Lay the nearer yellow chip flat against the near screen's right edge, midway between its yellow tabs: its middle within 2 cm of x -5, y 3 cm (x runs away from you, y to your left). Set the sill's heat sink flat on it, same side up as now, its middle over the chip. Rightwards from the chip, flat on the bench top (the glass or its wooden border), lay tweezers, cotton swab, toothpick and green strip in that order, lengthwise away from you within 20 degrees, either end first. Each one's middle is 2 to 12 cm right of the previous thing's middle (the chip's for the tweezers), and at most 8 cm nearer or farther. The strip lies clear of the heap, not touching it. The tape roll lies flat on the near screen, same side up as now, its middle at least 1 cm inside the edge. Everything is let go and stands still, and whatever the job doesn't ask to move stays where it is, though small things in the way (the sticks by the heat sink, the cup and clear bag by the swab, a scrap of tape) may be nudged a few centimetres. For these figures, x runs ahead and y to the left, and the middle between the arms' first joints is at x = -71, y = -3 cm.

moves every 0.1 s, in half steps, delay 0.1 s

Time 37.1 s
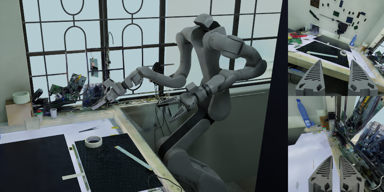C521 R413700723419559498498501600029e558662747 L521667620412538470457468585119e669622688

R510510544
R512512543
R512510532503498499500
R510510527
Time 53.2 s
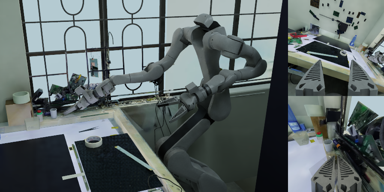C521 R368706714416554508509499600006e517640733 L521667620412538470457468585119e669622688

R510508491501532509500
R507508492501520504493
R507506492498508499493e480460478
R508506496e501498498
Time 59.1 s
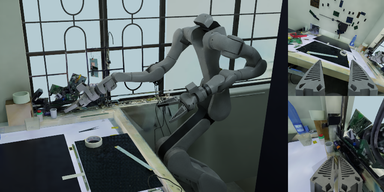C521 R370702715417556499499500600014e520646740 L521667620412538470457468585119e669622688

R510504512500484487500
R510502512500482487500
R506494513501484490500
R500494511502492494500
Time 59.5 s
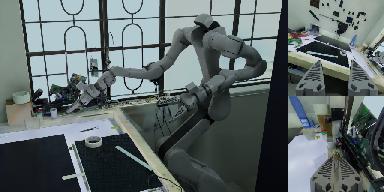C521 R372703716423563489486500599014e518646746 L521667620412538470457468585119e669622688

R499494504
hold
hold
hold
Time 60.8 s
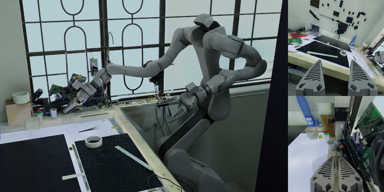C521 R367703715426565480474500597014e513640741 L521667620412538470457468585119e669622688

R496498499
R497498503
R497498503
R497498503
R497498503
hold
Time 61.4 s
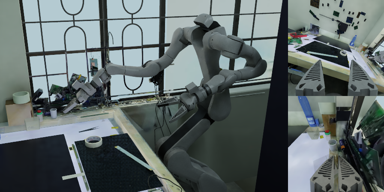C521 R367703714427565479473500596014e512639740 L521667620412538470457468585119e669622688

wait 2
R497508501
R496514501
R496514501
R496508501
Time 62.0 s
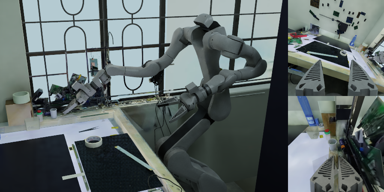C521 R367705714426565479474500596014e512639740 L521667620412538470457468585119e669622688

R499506502
R503506503
R505510504
R507514505
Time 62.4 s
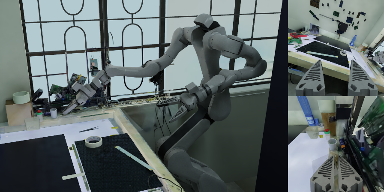C521 R366706714426564479474500596014e512639740 L521667620412538470457468585119e669622688

R507512505
R506508502
R504506501
R504506501
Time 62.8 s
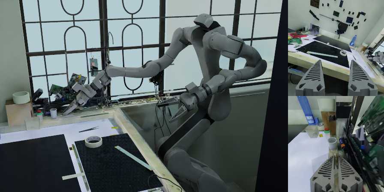C521 R367707714426564479474500596014e512640740 L521667620412538470457468585119e669622688

R503506503
R503506503
R501504503
R501504503
R501504503500500500495
R502504501500500500495
R502504501500500500495
R503504499500500500495
R503504497500500500495
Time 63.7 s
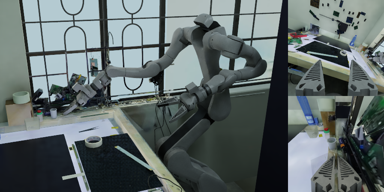C521 R367707715426564480474500597005e513640740 L521667620412538470457468585119e669622688

R503502497
R503502497
R503502499
R503492499501500498509
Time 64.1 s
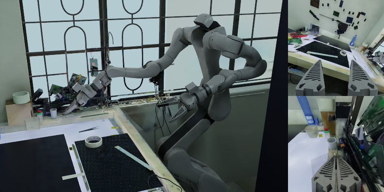C521 R367707714426564480474500597002e513640740 L521667620412538470457468585119e669622688

R501482498
R518470481
R530456464
R547474453
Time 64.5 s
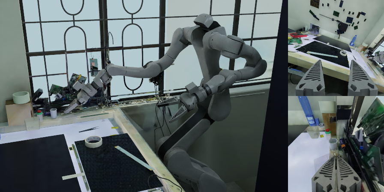C521 R370703712426565480474500597002e515641739 L521667620412538470457468585119e669622688

R553492453499502502500
R553500453
R555500454
R555498452502502501500
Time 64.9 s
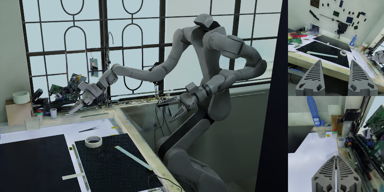C521 R380701703426564480475501597002e524646734 L521667620412538470457468585119e669622688

R552498455
R552498451500502500500
R553496453
R551496452
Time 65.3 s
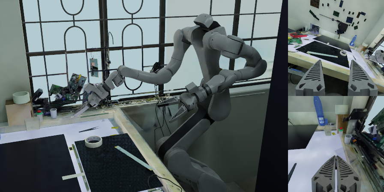C521 R390701693426564481476500597002e533648729 L521667620412538470457468585119e669622688

R552498455500504500500
R549498458e534510493
R545496459e526512503
R527498484
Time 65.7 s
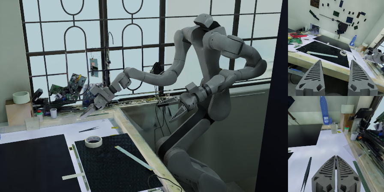C521 R401701683425564482477501597002e541649725 L521667620412538470457468585119e669622688

R521504484
R519508481
R514508484
R510506489e501510515
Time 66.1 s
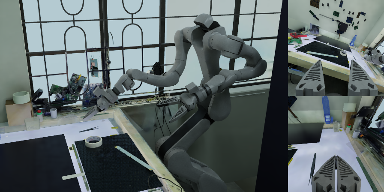C521 R406703680426565482477500597002e544650725 L521667620412538470457468585119e669622688

R507502492e497512520
R499500504
R497502501
R496504499
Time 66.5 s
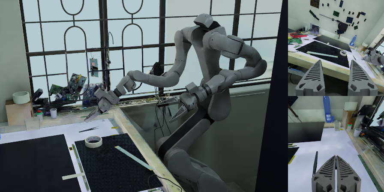C521 R408705678426565483477500597002e545652727 L521667620412538470457468585119e669622688

R496506499
R496506499e491508520
Re488510521
R490494509501504503519
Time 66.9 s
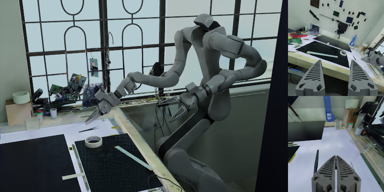C521 R409707677426565482477501597002e545653729 L521667620412538470457468585119e669622688

R490494509501504503520
R500500500500500500512
R500500500
hold
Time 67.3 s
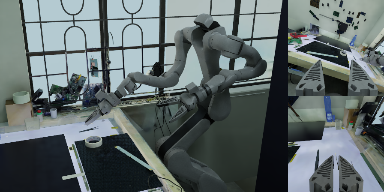C521 R409707677426565482477501597021e545653729 L521667620412538470457468585119e669622688

R498498499
R500496500
R500494500
R500494500
R498494499
R498494499
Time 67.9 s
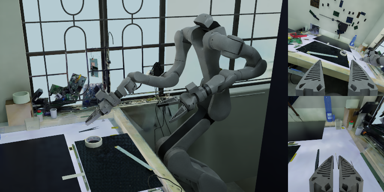C521 R410707677426565482477501597021e545653729 L521667620412538470457468585119e669622687

R497494501
R494480500 L479512518497504497460
R494466500 L457524536494508494460
R490452499 L447530542494512494460e492556427
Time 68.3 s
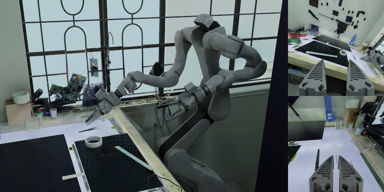C521 R410706677427565482476501597021e544653729 L518669622413539471458470586087e669624685

R490464499 L463518525495508496468e499538432
R474462495e469494508 L461518531495510496477
R460452494499498504500e452490510 L454526541496510494495
R446440498502496507500 L447530542494510494500
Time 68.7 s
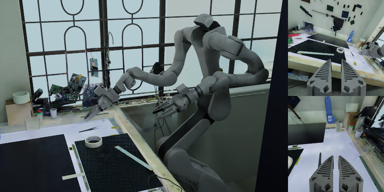C521 R407699676427565481476502597021e541651729 L510674629413542475463474589041e666633675

R463460495 L463518525495508496500
R462460493 L464518523493508495500
R452454491499496502500 L454526533492508493500
R443442488499496504500e443472505 L445528540492510493500
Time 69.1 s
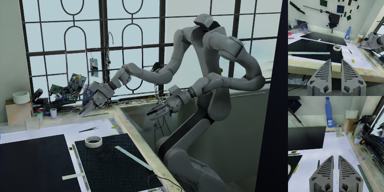C521 R400692675426564480474501597021e533648729 L502679636413544479467479592041e659642670

R459458496e458482510 L462516523495506496500
R455456501500498506500 L462516523495506496500
R447450494498496506500 L454526533494510494500e449538471
R440440489498496506500 L446530538492512493500e437542467
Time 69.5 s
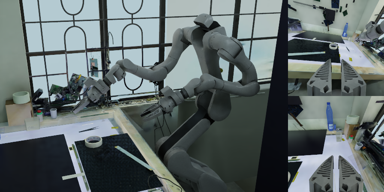C521 R392685674426563478472501596021e524644730 L493683643414547482472483594041e650650665

R458454491 L465516521493506495500
R458454491 L465516521495506496500
R450450491499496504500 L454526533494508494500
R440436489498496506500 L446530538492510493500
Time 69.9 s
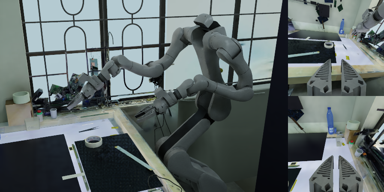C521 R384678672426563476470501595021e517638729 L485688650415550486477488597041e640656661

R457452495 L463516521495506496500
R458452491499498504500 L464516519495506496500
R451450489499496504500 L453526530491508495500
R444440491498496506500 L447526534491510495500
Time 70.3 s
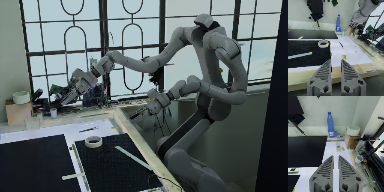C521 R376671671426562474468501595021e510630728 L477693656416553489482492598041e630661659

R457450495500498506500 L463516521495506496500
R477468500 L469512516495504496500
R489482500 L470514519495504496500
R494488500 L473512516497504497500
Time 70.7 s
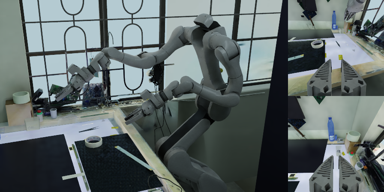C521 R370665670425560473466501594021e506624728 L469697662417555491487496599041e620663658

R494488500 L479510512497504497500
R494488500 L481508510
R494488500 L484506509498502499500
R494492500 L487504506498502499500
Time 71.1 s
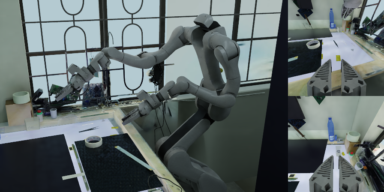C521 R370665670425560473467500594021e506624728 L465699665418557493490498599041e614664657

R496496501 L490502505
L490504505498502499500
L490504505
L490502505498502499500
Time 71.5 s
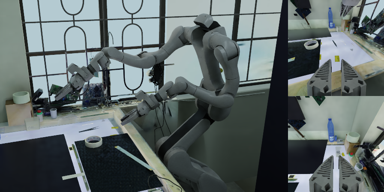C521 R369664670424560473467500594021e506624728 L463700666418557493491499600041e612664657

L494502504
hold
hold
hold
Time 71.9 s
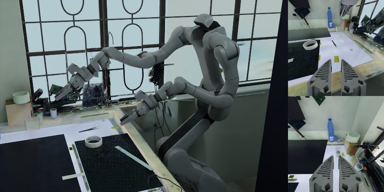C521 R369664670424560473467500594021e506624728 L463701667418557493492499600041e610664657

hold
L475508499499496497500
L458512500499494497500
L454506498500494500500
L461502497501494503500
L467502497
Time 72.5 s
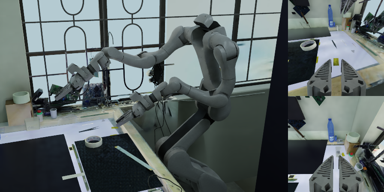C521 R369664670424560473467500594021e506624728 L456703667419558491489500599041e604665659

L481500493
L490504492
L494510494
L495514496
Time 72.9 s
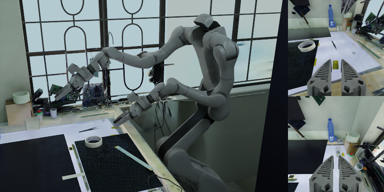C521 R369664670424560473467500594021e506624728 L453704667419558490488499599041e601665660

L498508495
L499506496
L503508497
L505508498e503500486
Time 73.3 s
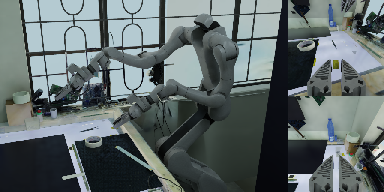C521 R369664670424560473467500594021e506624728 L452706667419558490487500599041e601665659

L507510498e505500485
L505508498
L505508498
L504508499
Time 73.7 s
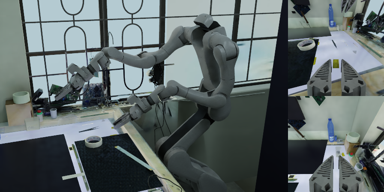C521 R369664670424560473467500594021e506624728 L453707667419557490487499599041e602665658

L504508499
L504508499
L504508499
L504508499
L504508499
L504508499
L504508499
L504508499499498497472
L504508499499498497472
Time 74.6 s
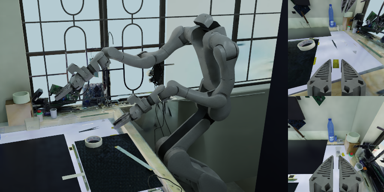C521 R369664670424560473467500594021e506624728 L452707667418557490487500599034e602665658

L500500500500500500500
L500500500500500500516
L500496500500500500515
L500498500500500500509
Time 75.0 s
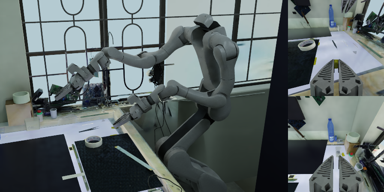C521 R369664670424560473467500594021e506624728 L453706667419557489487500599020e602665658

hold
hold
hold
L498496499500500500507
L498496499500500500507
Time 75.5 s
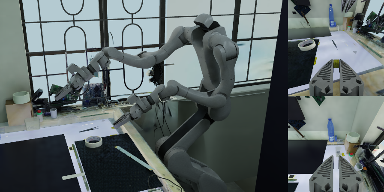C521 R369664670424560473467500594021e506624728 L453706667419557489487500599026e602665658

L500500500500500500505
L502504501
L502504501
L504508501
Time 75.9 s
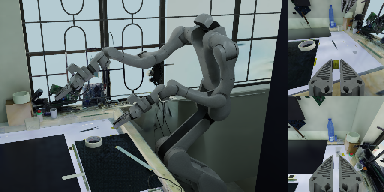C521 R369664670424560473467500594021e506624728 L452706667418557489487500599030e602665658

L503508499
L503506499
L503504499
L503504499
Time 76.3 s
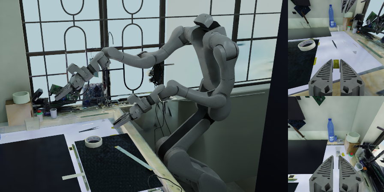C521 R369664670424560473467500594021e506624728 L453706667419557489487500599030e602665658

L503504499
hold
hold
hold
L502502501
L502504501
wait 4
L502502501500500500494
L502502501500500500494
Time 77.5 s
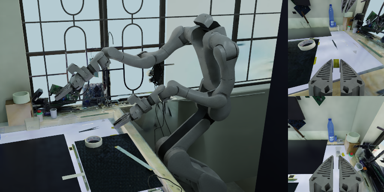C521 R369664670424560473467500594021e506624728 L453707667418557489487500599030e603665658

L502502501501500498488
L500502500501500498488
L500502500500500500492
L500502500500500500494
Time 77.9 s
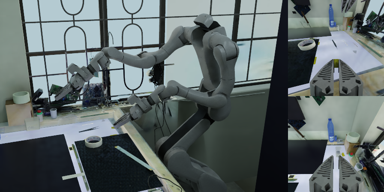C521 R369664670424560473467500594021e506624728 L453707667419557490487500599019e603665658

L500502500500500500495
L502502501500500500495
L500492500500500500505
L500484500
L500468500
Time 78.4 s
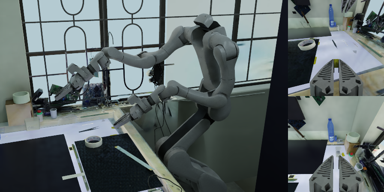C521 R369664670424560473467500594021e506624728 L453707667419557490487500599019e603665658

L496454501
L496466501
L494482498
L496490499
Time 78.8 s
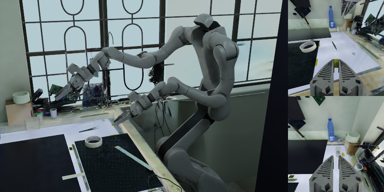C521 R369664670424560473467500594021e506624728 L453702667419557490487499599019e602665658

L496492499
L496492499
L497492497
L496492499
L498496499
hold
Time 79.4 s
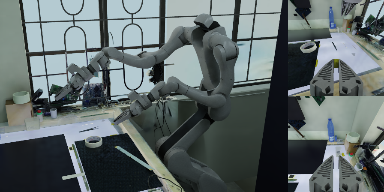C521 R369664670424560473467500594021e506624728 L453701667419557490487500599019e601665658

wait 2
L483498475500494500500
L468496448500488500500
L465496445500488500500
L463496449500490500500
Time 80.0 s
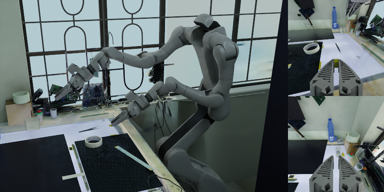C521 R369664670424560473467500594021e506624728 L449701660419557485482500598019e598664659

L459498443500488500500
L461496448500488500500
L462494452502490501500e459494483
L466496454502490501500e463492478
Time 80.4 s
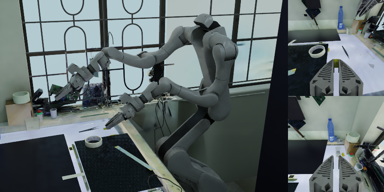C521 R369664670424560473467500594021e506624728 L442700650421557479474500597019e590663658

L469498455500490500500
L474498467500492500500
L484498486
L489506490
